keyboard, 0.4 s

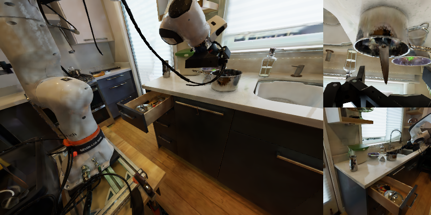R 263 120 594, 59 61 54, -72 8 69, 84. Camera 315, -7 51 86, 99 13 0

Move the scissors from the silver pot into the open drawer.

> d5 f3 w1 i1 l1
